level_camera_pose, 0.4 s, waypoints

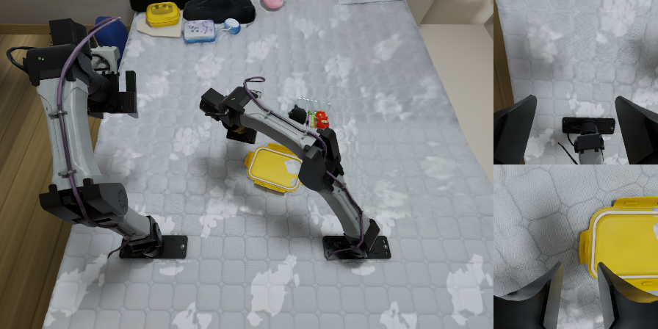R 4 767 499, 23 85 47, 95 -8 -31, 38. L -327 576 449, -2 89 46, 100 1 2, 87. Camera 889, 1 89 46, 100 -1 0
R501692375523585547595492469038 L418644362498589546600501502087

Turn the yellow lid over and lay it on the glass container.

R501696371534582546593479468037
